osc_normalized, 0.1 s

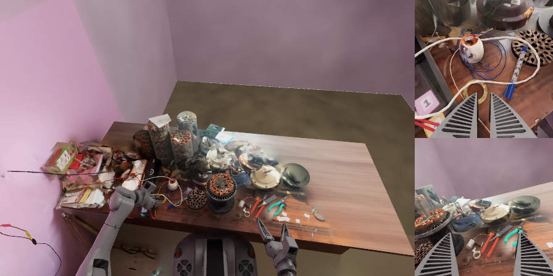R 367 -263 200, 94 0 -35, -10 -96 -26, 119. L 563 310 45, 38 -32 -87, -64 -77 0, 22. Camera -44 8 1221, 68 2 -73, 0 -100 -2

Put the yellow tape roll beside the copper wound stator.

[0.000, 0.000, 0.000, 0.000, 0.000, 0.000, -0.98, 0.010, -0.007, -0.022, 0.000, 0.000, 0.000, 0.60]
